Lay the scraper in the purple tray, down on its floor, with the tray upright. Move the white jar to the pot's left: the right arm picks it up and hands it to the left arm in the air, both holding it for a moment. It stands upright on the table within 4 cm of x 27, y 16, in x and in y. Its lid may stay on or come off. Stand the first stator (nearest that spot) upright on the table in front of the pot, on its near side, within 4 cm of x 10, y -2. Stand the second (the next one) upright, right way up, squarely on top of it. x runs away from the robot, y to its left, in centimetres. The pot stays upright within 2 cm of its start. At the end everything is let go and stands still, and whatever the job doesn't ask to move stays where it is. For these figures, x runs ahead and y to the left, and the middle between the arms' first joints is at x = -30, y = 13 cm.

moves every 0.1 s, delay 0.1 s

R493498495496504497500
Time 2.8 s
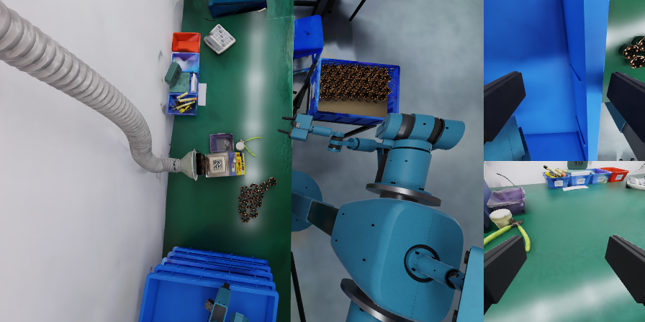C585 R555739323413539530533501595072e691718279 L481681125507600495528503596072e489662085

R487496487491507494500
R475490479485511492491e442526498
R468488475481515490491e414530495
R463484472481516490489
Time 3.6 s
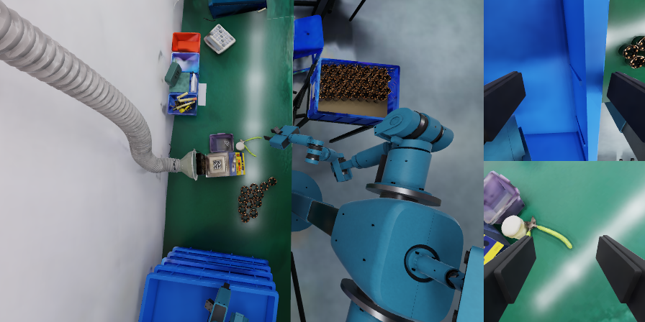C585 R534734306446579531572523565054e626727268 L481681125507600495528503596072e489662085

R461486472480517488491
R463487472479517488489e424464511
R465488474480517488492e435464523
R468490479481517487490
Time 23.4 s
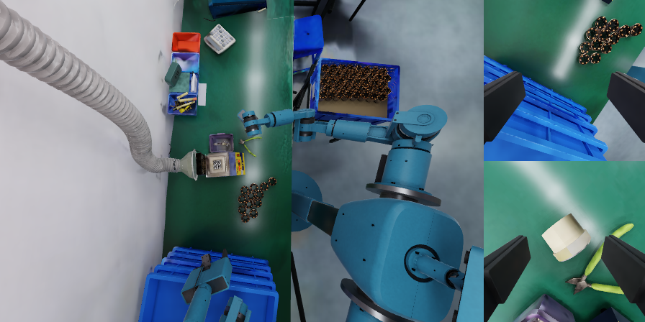C585 R511749322507598516575505434065e576695318 L474668170505599515591489541072e485647110

R499499500507467494500
R500500500507470494500
R500501500506478496500e502504497
R500501500504485497500e503505497
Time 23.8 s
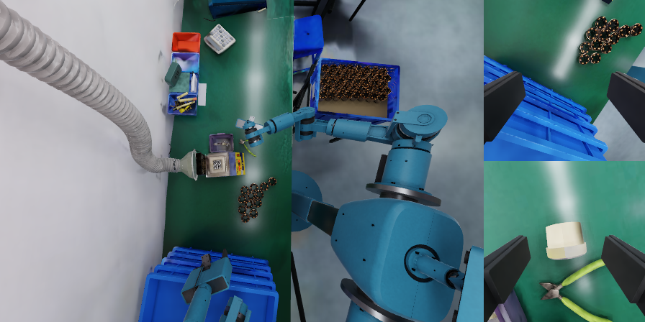C585 R510748323506595530597502476065e576694318 L474668170505599515591489541072e485647110

R501501499501493498500
hold
hold
hold
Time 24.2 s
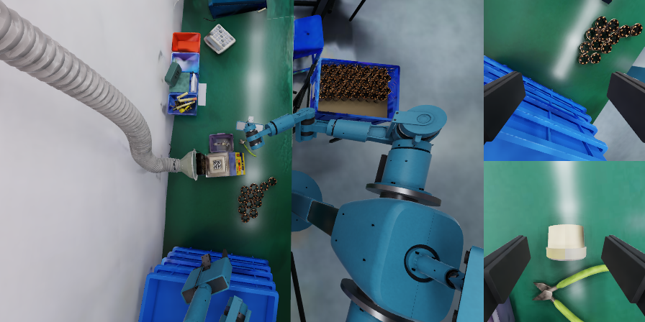C585 R510748323504595532599500486065e576695318 L474668170505599515591489541072e485647110

R500509502
R501518505
R503521506
R503520506501500501500
R502516505501500501495
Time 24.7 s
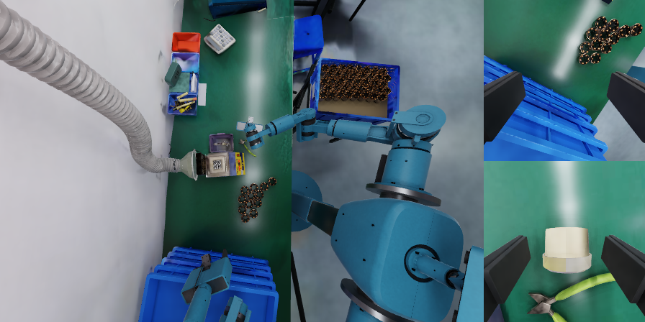C585 R510754324504595532599501486065e578696318 L474668170505599515591489541072e485647110

R502514504500500500495
R501508502
R501502501
hold
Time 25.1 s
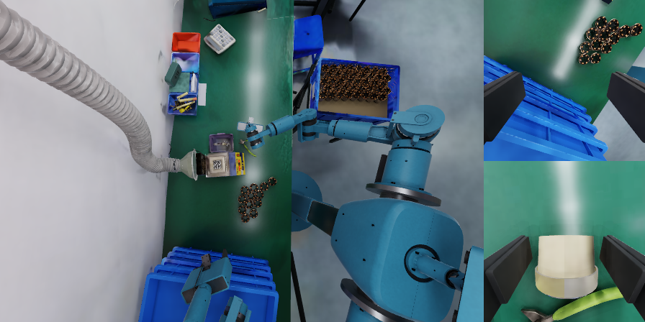C585 R511759325503594533599501486062e580698318 L474668170505599515591489541072e485647110

hold
R500501501500500500495
R500501502500500500495
R500501502500500500460
R500501501500500500460
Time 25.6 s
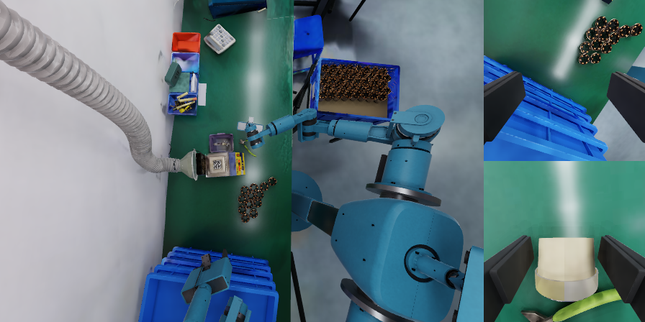C585 R511759326503594533599502486054e580698318 L474668170505599515591489541072e485647110

R500500500500500500460
R500500500500500500460
R500500500500500500460
hold
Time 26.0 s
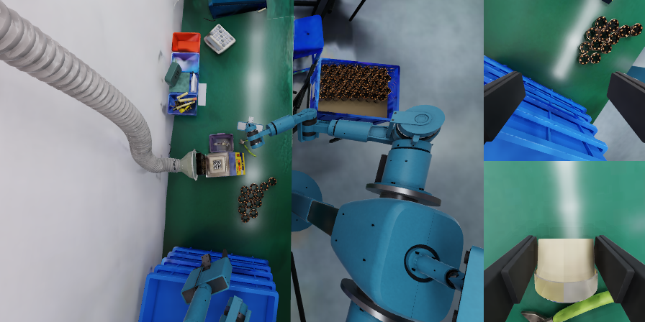C585 R511759326503594533599502486049e580698319 L474668170505599515591489541072e485647110

R500488500498500500490
R500476500496501501490
R497469493492502503490
R494465486489503505490 Le502506509
R489466472483505508490 Le502507510
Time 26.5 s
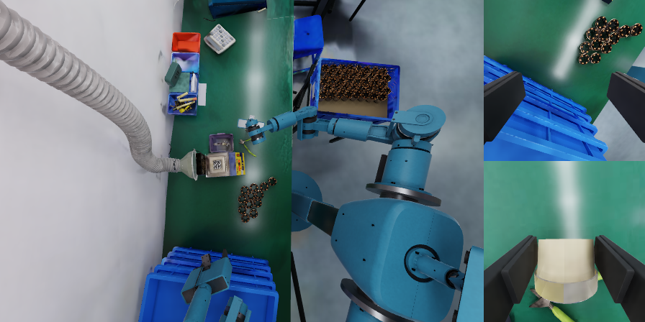C585 R511750324502597524599502484049e580697321 L473667169505599515591490541072e485647111

R486469461478507510490 L501500502
R485471457476507510490e498506489 L498500512502507501500
R484472455476507510490e498509485 L496500524504514501500
R481476451476507510490 L495502540506523501500
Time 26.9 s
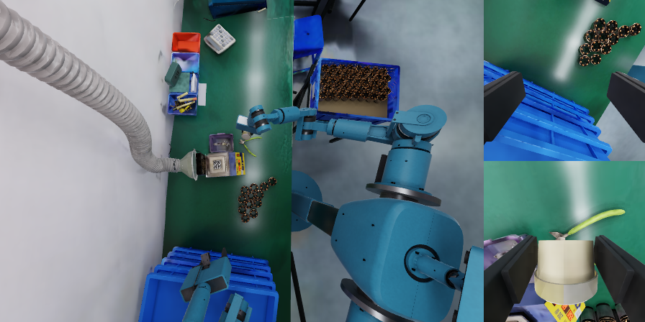C585 R505737308489599493596509473049e579697320 L473667173505598517594489534072e486648114

R480480450477506510490 L493504551508529502500e507499537
R480485450478506509490 L494516551507528502500e510508537
R480489450478506508490 L496529551507526501500
R478493448479506508490 L497534541505520501495
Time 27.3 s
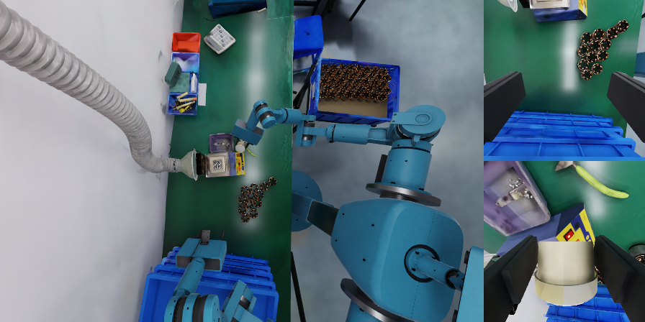C585 R496729287473589462591511460049e580702312 L469672194510596525599492492072e488647125

R476495446479506508490 L498535531504515501495
R477497445479506508490 L498540529503515500500
R477498445479506508490 L498546530503515500500
R476499445480505508490 L498548531503514500500
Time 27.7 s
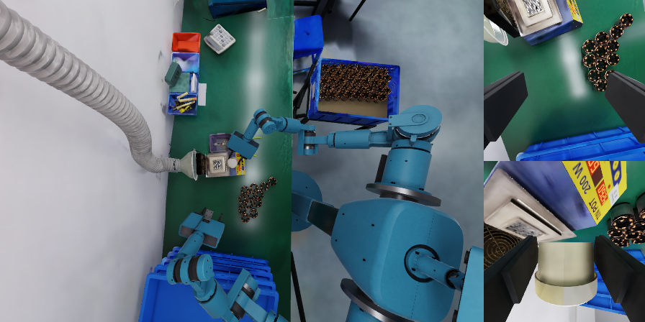C585 R485726264458569441586508449049e583708300 L466688208515595529594495467069e491652132

R476499446481505507490 L499550531503514500500
R476500448485504505490 L500547529503514500500
R476502450489503504490e498499481 L501545527503513500500
R482501463492501503490e498498494 L502533520502509500500
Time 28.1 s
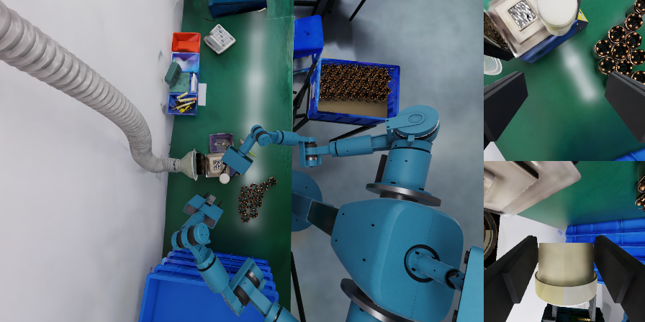C585 R475725242448547429581503442049e585712287 L464708221520593531585499447068e495654141

R489502477495501502490 L503522514501507500500
R494501489 L504511508500504499500
R499500495e499499502 L506502503
Re499499505 L505500501
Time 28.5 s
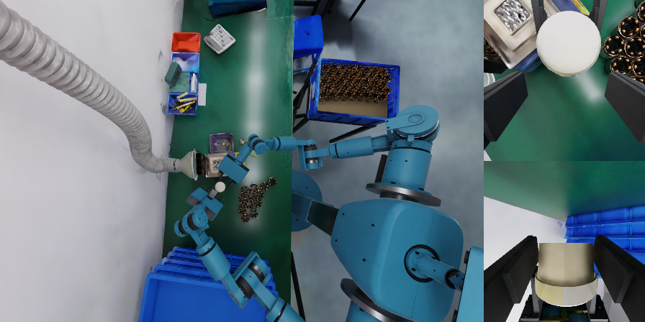C585 R470726233445541427580501440049e585712284 L464717226522593530581500441068e498653147

L504500501
L504500501
L505501501
L503501500
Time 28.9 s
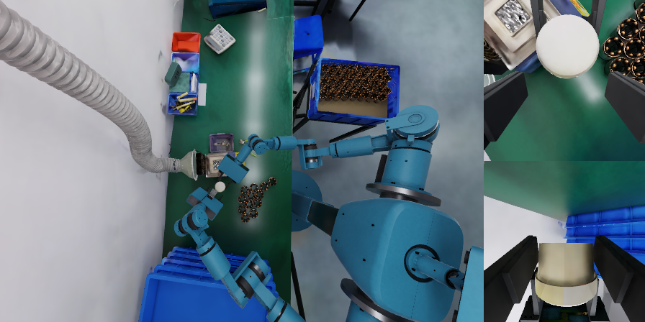C585 R470726233445541427580501440049e585712285 L464716226522593530581500441068e498652148

hold
hold
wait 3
L502508503
L504517506
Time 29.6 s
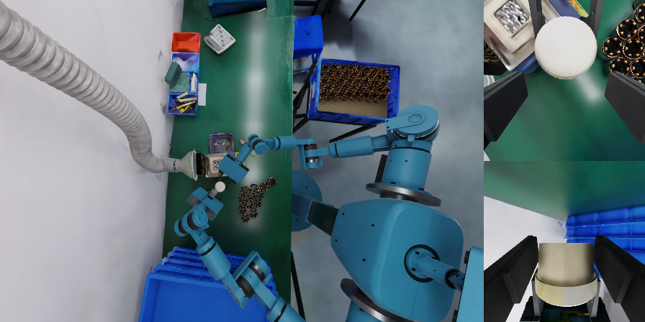C585 R470726233445541427580501440049e585712285 L465716226522593530581500441068e499653148

L505518506500500500495
L504515505500500500495
L503512504
L503510503
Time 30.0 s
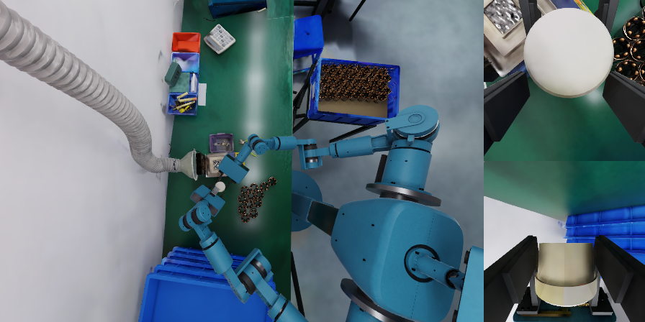C585 R470726233445541427580501440049e585712285 L466723229522593531581500441065e500655150

L502506502
L501502501
hold
hold
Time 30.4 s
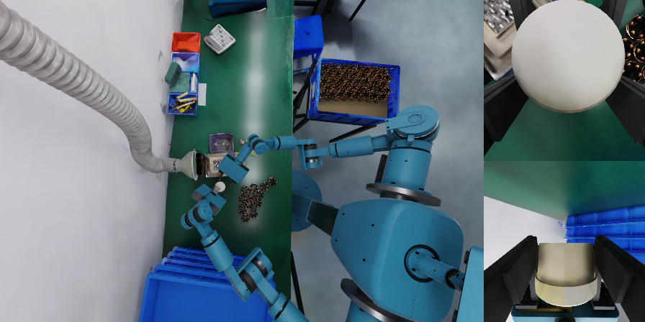C585 R470726233445541427580501440049e585712285 L467725229522593530581500441064e501655151

hold
L500501500500500500492
L500501500500500500492
L500501500500500500460
L500501500500500500460
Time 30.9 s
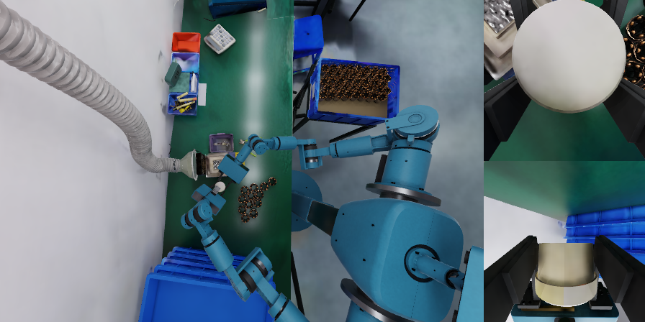C585 R470726233445541427580501440049e585712285 L467725229522593530581500441053e501655151

L500500500500500500460
L500500500500500500460
L500501500500500500460
hold
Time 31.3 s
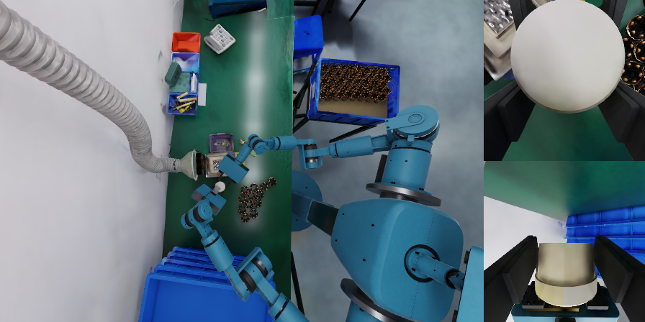C585 R470726233445541427580501440049e585712285 L467725229522593530581500441048e501655151

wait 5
R500500500500500500514
R500500500500500500505
hold
R500500500501500500495
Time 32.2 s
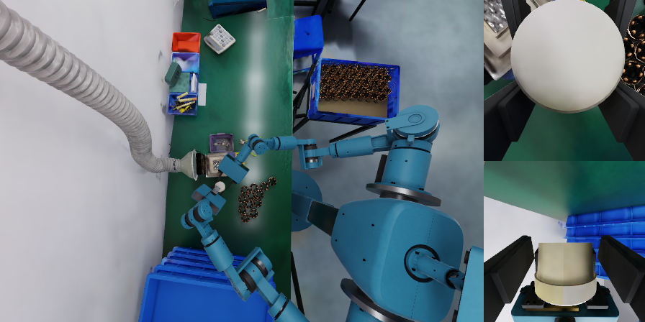C585 R470726233445541427580501440057e585712285 L467725229522593530581500441048e501655151

hold
hold
hold
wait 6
R500500500500500500510
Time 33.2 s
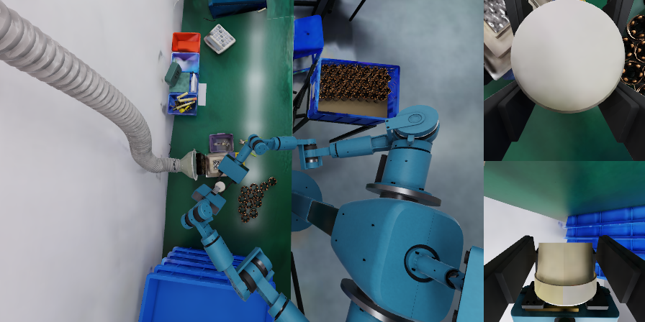C585 R470726233445541427580501440054e585712285 L467725229522593530581500441048e501655151

R500500500500500500510
hold
hold
hold
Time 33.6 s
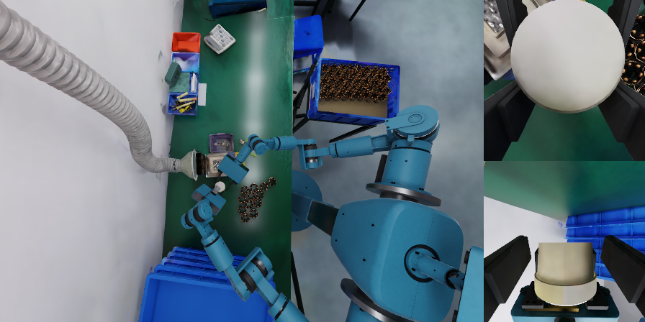C585 R470726233445541427580501440064e585712286 L467725229522593530581500441048e501656151

hold
R507496509
R513491518
R525494521504501496500e514507523 L501512500500497500490
R535497518508501492500e516508525 L502524501500495500490
R543505508514502488500 L504539500500492500490
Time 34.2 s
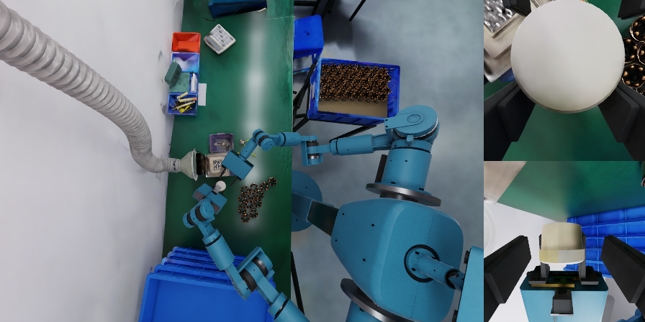C585 R478723240446546429579500439064e588714290 L467729230522593531582500443048e502659150

R546509500518504485500 L504547500500490500490
R548510495518503484500 L505551500500490500490e504527490
R548509495518503484500e493494502 L504550501500490500490e505521493
R547508495518503484500e488491501 L503540498499493500490
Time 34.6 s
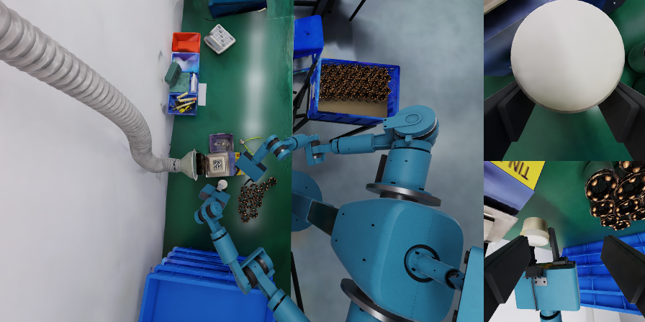C585 R498728241458574447576497435064e590715291 L468747231516592535590501456048e503671147

R547510497519503484500 L503529499499494499490
R544509495519503484500 L502520500500497499490
R543510495518503484500 L501515500
R544514496517502485500e490492486 L501512500
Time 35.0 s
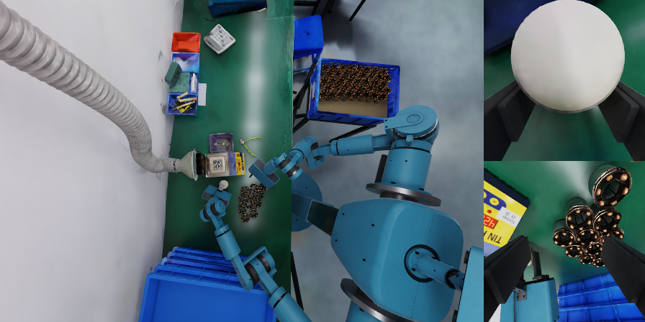C585 R519733240477594473571497429064e586711287 L468759230514593535592500462048e506675147

R546518496515502486500e497497489 L501511500
R543525500513502489500 L500507500500500500519
R541530500510501491500 L500502500500500500519
R531526500506501494500 L500500500500500500516
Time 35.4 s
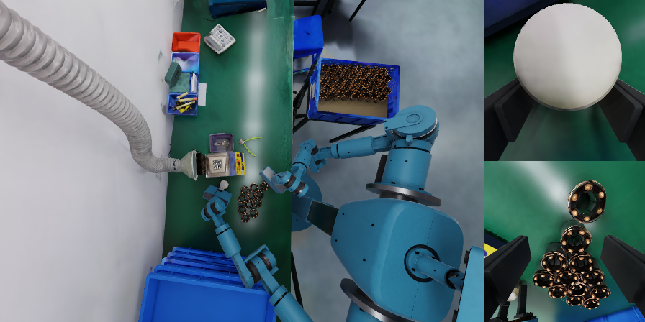C585 R537741239494600494568500427064e585711282 L469763230514593535592500462058e507675149

R520518500504501496500e507505506
R510509501502500498500e500500508
R502502502
hold
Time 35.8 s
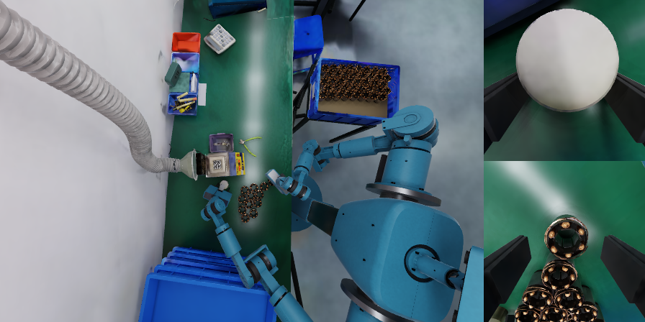C585 R545748239500600500567500426064e589714282 L469763230514593535592500462066e507675148

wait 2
R499509498 L500486501
R498518496501501500500 L501472503
R500522498 L496460508
R500523499e503502510 L490452512
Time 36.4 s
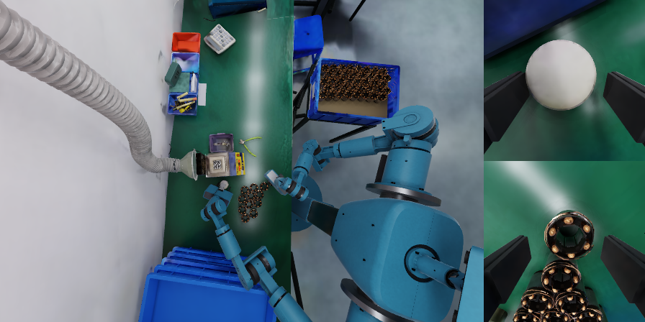C585 R544752238499600500566501425064e590714283 L470756231515593535592499462066e506674147

R501521500e502501512 L489460513
R500517502 L491472511
R500509501500500500460 L495486505
R501503501500500500460 L499495502
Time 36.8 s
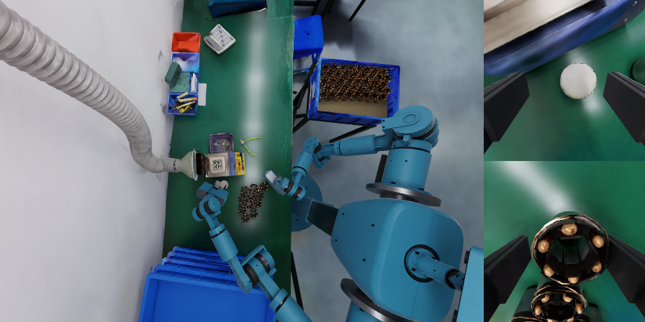C585 R543759238499600500566501425058e591715286 L465742235514593535592500462066e504663152

R500501500500500500460
R500500500500500500460e496497504
R500500500500500500460e496497504
R500501501501500500460
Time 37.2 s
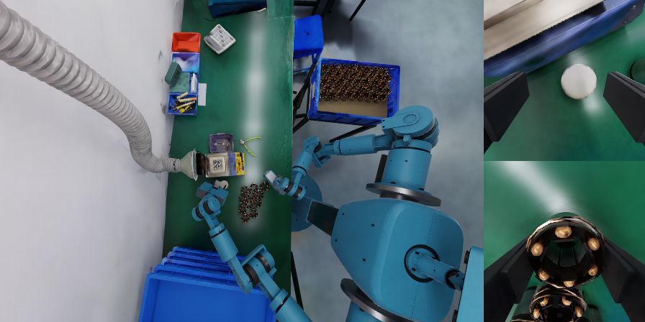C585 R543760238499600500567501426049e591715287 L465741235514593535593500462066e504662152

hold
hold
hold
R499490502
R498480504
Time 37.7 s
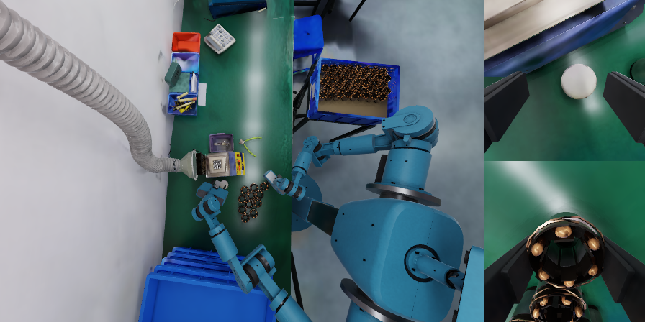C585 R544759238500600501567501426049e590714288 L465741235514593535593500462066e504662152

R485485517
R473494530
R470500537
R471502536
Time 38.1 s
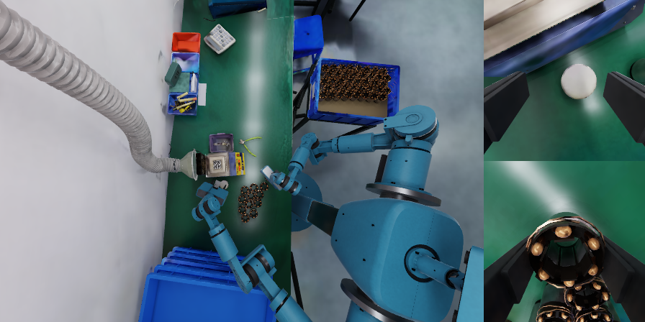C585 R537755246500600501567501426049e586711292 L465741235514593535593500462066e504662152

R478506528
R485508521
R493505511
R498501503
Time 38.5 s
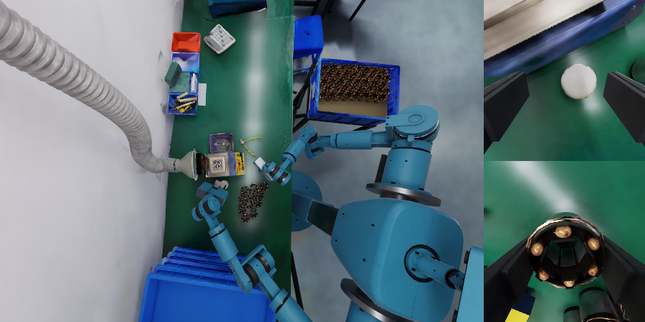C585 R529758257500600502567501425049e584709299 L465741235514593535593500462066e504662152

hold
hold
R500504500
R500509500
R500507500500500500516
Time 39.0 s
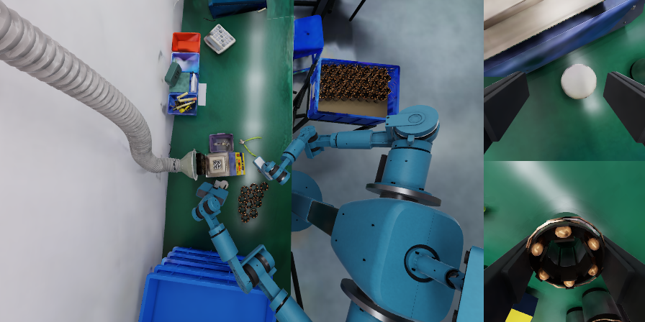C585 R528759257500600501567501425049e584709299 L465741235514593535593500462066e504662152

R500502500500500500516
R500500500500500500512
hold
hold
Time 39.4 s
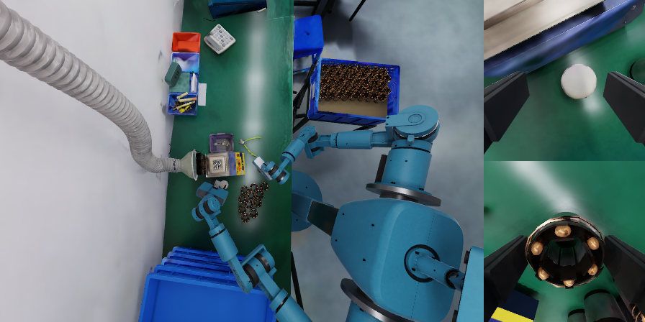C585 R528760257500600501566501425064e584708299 L465741235514593535593500462066e504662152

hold
R500489500
R500477500
R500468495
R499461491
R501474471
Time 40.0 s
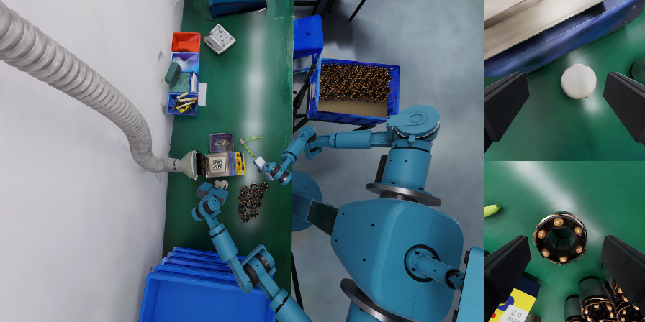C585 R529750256500600501567501426064e581706297 L465741235514593535593500462066e504662152

R503490453
R506498449
R505500453499500500500
R504504465
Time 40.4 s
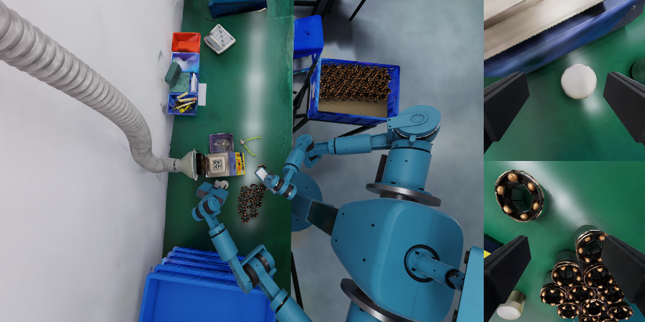C585 R530745239499600501566501425064e577704286 L465741235514593535593500462066e504662152

R503507475e494494492
R502504488e494494501
hold
hold
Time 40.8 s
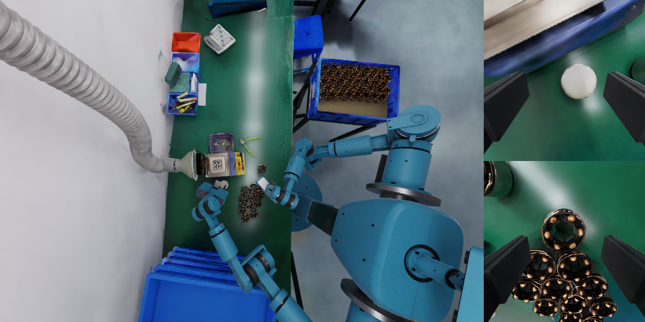C585 R532747229500600500567500426064e576703281 L465741235514593535593500462066e504662152

hold
R500510502
R501520503
R501524503
R501524502e503502509
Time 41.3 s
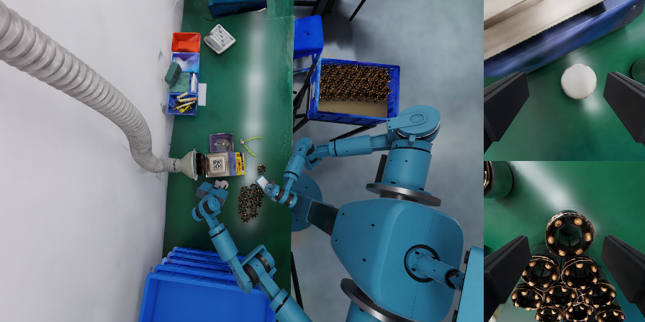C585 R531751231499600500566501425064e577704283 L465741235514593535593500462066e504662152

R501521501e500500510
R500518502
R501510501500499499460
R501503501500499499460
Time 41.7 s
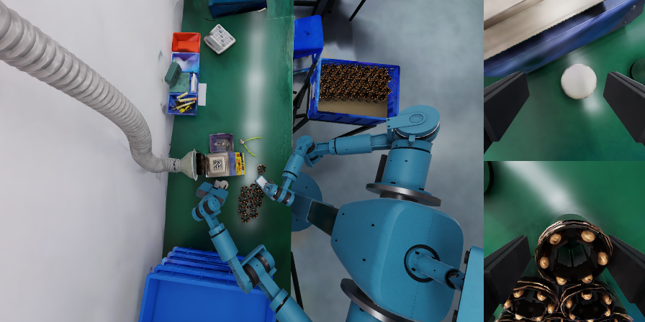C585 R531759231500600500567500425058e578705285 L465741235514593535593500462066e504662152

R499500500500500500460
R500500500500500500460e497497503
R500500501500500500460e497497504
R499500501501500500460
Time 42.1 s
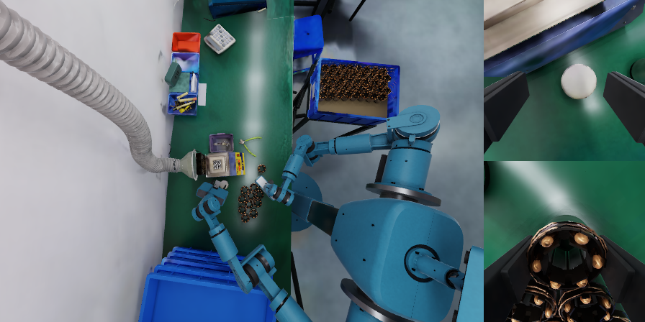C585 R531760231500600500567500426049e578704286 L465741235514593535593500462066e504662152

hold
hold
hold
R500488500
R500476501
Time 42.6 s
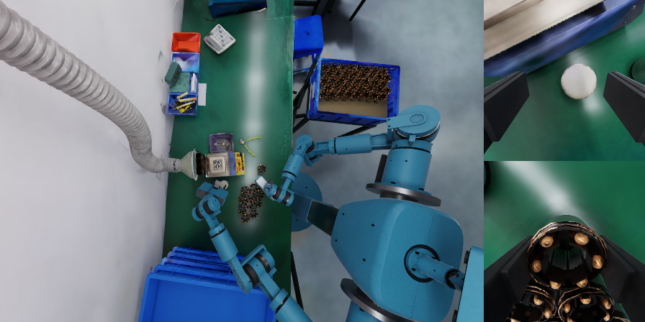C585 R532759231501600501567500426049e577703286 L465741235514593535593500462066e504662152

R499465503
R499459505
R496471522
R495485539e498494535
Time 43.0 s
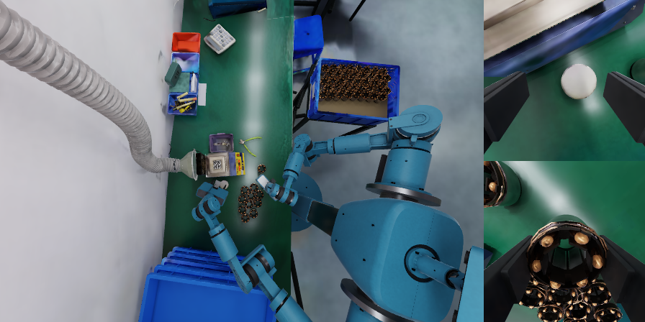C585 R532746234501600501567500426049e574700288 L465741235514593535593500462066e504662152

R495495548e503497542
R494500550
R495503540
R497504529
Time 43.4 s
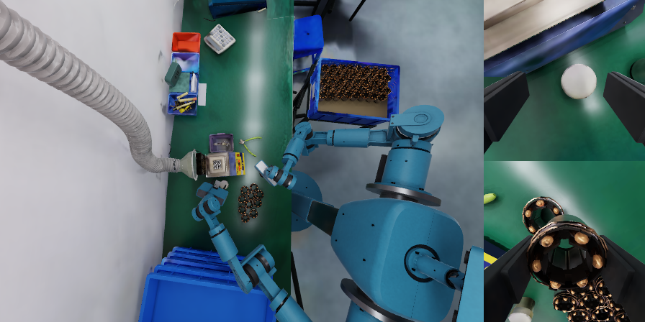C585 R530744252501600501567500426049e575699302 L465741235514593535593500462066e504662152

R499502514
R500501505
hold
hold
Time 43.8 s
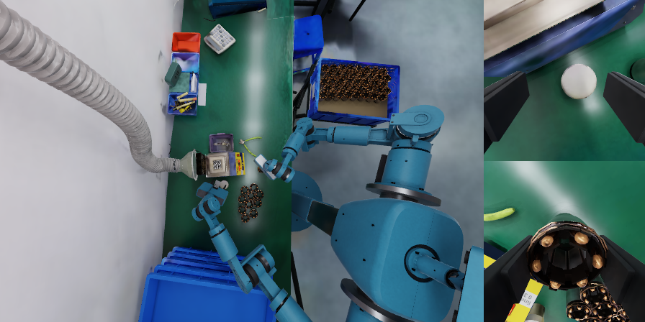C585 R529745258501600501567500425049e576699306 L465741235514593535593500462066e504662152

R498503498
R496506496
R497504498
hold
hold
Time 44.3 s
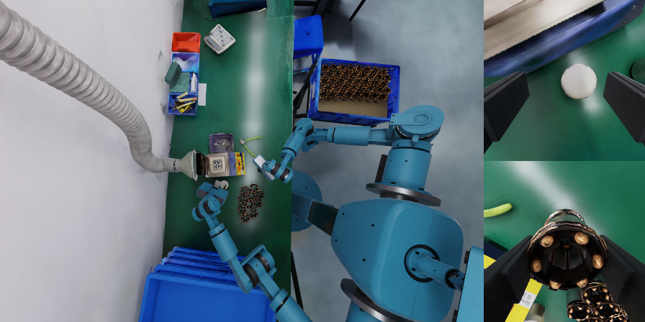C585 R528746257501600501567500425049e576699306 L465741235514593535593500462066e504662152

hold
R500501501
R501501502
R501502502
R500502501
R500501500500500500516
R500501500500500500516
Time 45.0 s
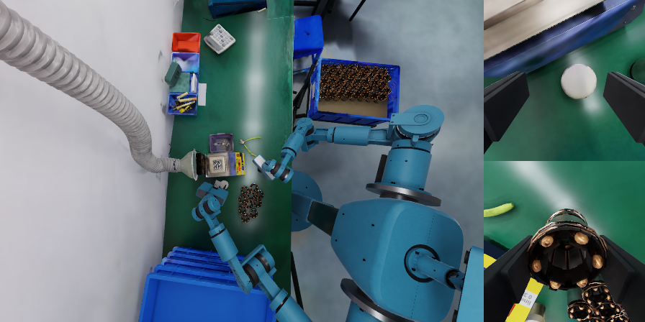C585 R528746258500600501567500425051e576699306 L465741235514593535593500462066e504662152

R500501500500500500512
hold
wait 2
R500489500
R500479500
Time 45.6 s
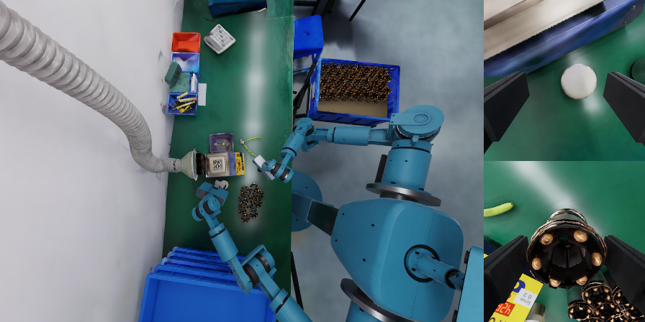C585 R528746258501600501567500426064e576699306 L465741235514593535593500462066e504662152

R502468503
R505458505
R512461511
R518467517e502502503
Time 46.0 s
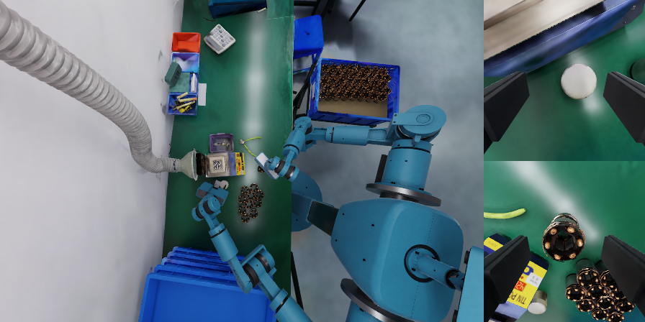C585 R531732259501600501567500426064e572695307 L465741235514593535593500462066e504662152

R516478515e504505501
R512486509
R505493505
R501498501
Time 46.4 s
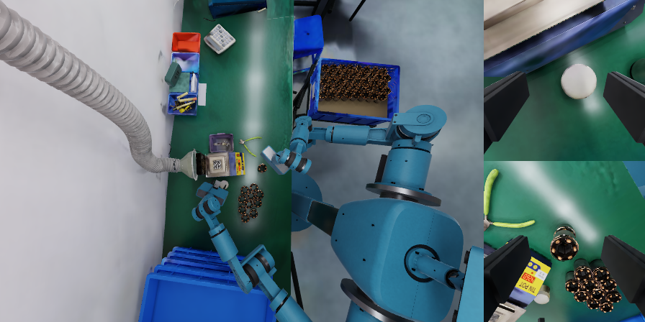C585 R536723265500600501567501426064e573695308 L465741235514593535593500462066e504662152

hold
hold
hold
hold
